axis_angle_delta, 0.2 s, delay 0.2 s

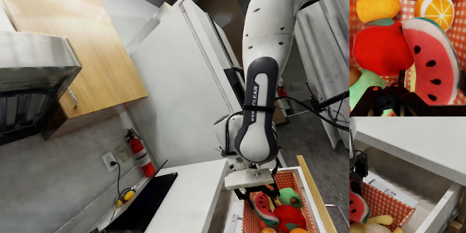R 524 -15 107, -3 2 -100, 98 21 -3, 66. Camera 329 444 565, 64 -76 -7, -71 -55 -44

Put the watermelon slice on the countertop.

position: 0.4 -0.7 -0.9; rotation: -0.93 0.15 -0.34 1.6; gripper: 2.2
